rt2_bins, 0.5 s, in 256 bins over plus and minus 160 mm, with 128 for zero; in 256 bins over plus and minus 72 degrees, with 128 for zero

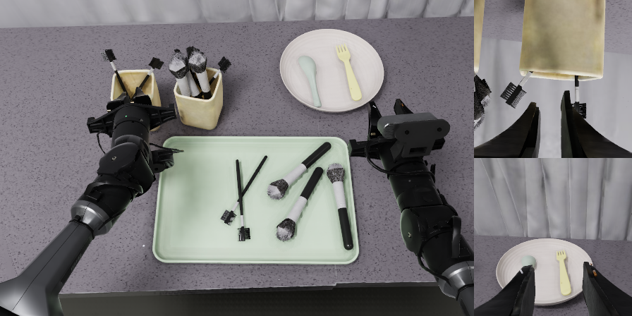R 454 -234 194, 98 11 -16, 11 -99 -2, 36. L 510 195 149, 89 14 -43, -17 98 -4, 21. Camera 8 -2 857, 47 1 -88, 1 -100 -1

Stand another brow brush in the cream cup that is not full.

0 128 128 128 128 128 128 162 70 47 106 124 151 124 213
